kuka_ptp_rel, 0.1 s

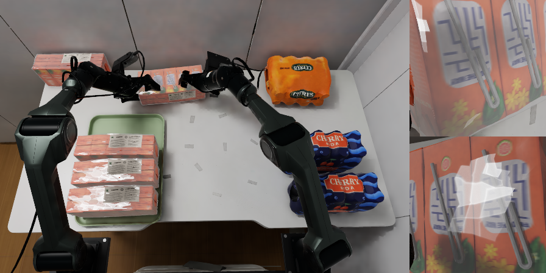R joints 24 148 -124 22 38 13, 549 10 70, 42 48 -77, 8 -87 -49, 100. L joints 1 137 -103 -50 54 26, 518 172 70, 24 -61 -75, -3 -78 63, 100. Camera 2 -2 862, 40 -3 -92, -1 -100 2

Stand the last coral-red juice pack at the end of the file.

R: PTP_REL {A1 -0.73, A2 -0.95, A3 1.85, A4 1.16, A5 -0.19, A6 -2.02}
R: GRIP(99.4)
L: PTP_REL {A1 -1.25, A2 0.96, A3 -2.57, A4 0.79, A5 1.67, A6 -4.12}
